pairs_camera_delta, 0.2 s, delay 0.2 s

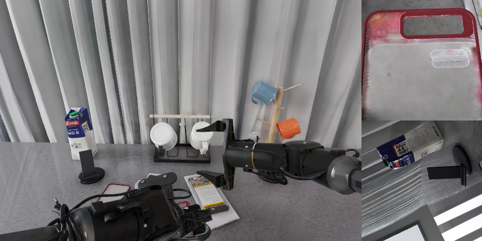R 60 79 530, -78 3 63, 0 100 -5, 99. L -11 234 464, 14 51 85, 97 -26 0, 75. Camera 476, 0 -92 -39

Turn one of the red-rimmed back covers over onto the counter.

R: rotation rx=+0.1 ry=+0.0 rz=+0.0 grip=+1 | L: position x=+4 y=+35 z=+12 rotation rx=+5.4 ry=-1.2 rz=+14.5 grip=-6
